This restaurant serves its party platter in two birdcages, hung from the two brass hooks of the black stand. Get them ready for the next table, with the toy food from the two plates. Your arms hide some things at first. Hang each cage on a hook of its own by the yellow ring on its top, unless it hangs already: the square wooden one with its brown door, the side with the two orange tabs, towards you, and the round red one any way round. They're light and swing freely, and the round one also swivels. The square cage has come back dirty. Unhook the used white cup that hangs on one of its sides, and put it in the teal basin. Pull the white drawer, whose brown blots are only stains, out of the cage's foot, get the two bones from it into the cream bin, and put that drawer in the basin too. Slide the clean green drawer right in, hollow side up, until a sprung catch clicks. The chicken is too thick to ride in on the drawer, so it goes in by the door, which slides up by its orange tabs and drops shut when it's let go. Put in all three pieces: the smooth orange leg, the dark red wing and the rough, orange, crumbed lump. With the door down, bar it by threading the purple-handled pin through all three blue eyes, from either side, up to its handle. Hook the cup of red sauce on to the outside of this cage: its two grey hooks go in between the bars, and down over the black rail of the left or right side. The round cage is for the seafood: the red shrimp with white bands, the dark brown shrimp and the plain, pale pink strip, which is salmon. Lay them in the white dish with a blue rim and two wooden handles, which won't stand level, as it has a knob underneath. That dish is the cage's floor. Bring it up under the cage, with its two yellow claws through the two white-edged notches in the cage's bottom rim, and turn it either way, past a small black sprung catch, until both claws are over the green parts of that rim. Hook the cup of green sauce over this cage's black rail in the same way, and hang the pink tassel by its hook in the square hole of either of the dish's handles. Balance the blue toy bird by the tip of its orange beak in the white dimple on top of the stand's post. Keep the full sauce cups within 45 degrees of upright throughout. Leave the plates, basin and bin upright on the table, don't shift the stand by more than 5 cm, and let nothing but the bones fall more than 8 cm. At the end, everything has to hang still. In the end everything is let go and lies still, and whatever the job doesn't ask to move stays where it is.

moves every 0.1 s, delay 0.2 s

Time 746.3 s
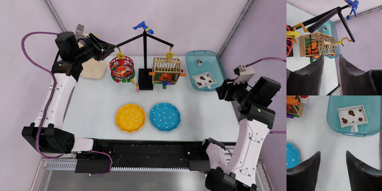C559 R588642345487542590599500515042 L460612382556519581552416484024

L471530474499499521500
L475529478498499518500
L470531476498498519500
L469530474499498521500
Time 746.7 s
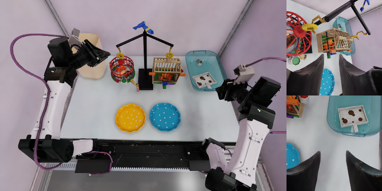C559 R588642345487542590599500514042 L452616375550525583567428481024

L473529479498498518500
L471530476498498520500
L469530475499499521500
L473530479497498517500
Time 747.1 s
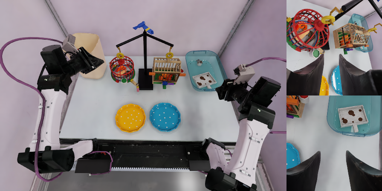C559 R588642345487542590599500514042 L444620369544530585579441480024

L471530476498498519500
L471530475499499521500
L474529479497499517500
L472529477498499519500
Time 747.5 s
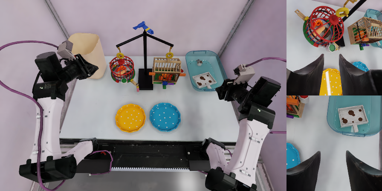C559 R588642345487542590599500514042 L437624363536533587588457479024

L471530475498499520500
L476530479497499516500
L476530477497499516500
L478528480497500514500
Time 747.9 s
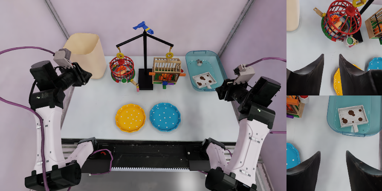C559 R588642345487542590599500514042 L428629357527535589595476480024

L476531480496499513500
L485526484495500509500
L491523487495501506500
L494522488495501504500
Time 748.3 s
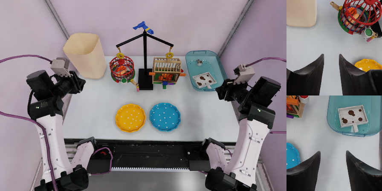C559 R588642345487542590599500514042 L420634352518537591598492484024

L492523488495500503500
L493522489495500502500
L495519490495501501500
L498517492495501499500
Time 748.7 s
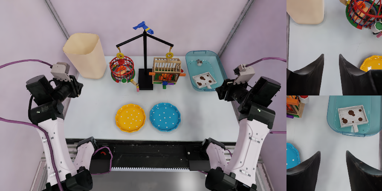C559 R588642345487542590599500514042 L417637349514538592599499485024

L498517493494501498500
L499518492494501498500
L498519492494500498500
L499519492494500497500
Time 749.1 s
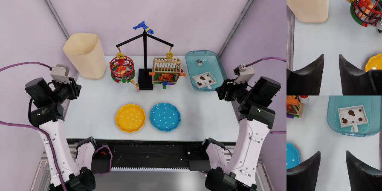C559 R588642345487542590599500514042 L414638348511538592599503487024

L501517493494501496500
L502515494495501496500
L504515495495502495500
L505515495494502495500
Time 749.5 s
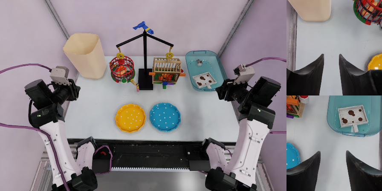C559 R588642345487542590599500514042 L413639347509538592599505488024

L504513496495501495500
L504513496495501496500
L503512496495501496500
L503510497496501496500
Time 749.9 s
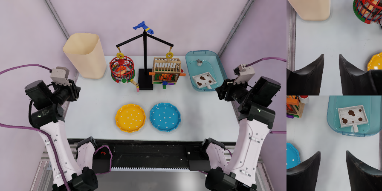C559 R588642345487542590599500514042 L413640347510539592599504487024

L502505499497501498500
L501503500
hold
hold
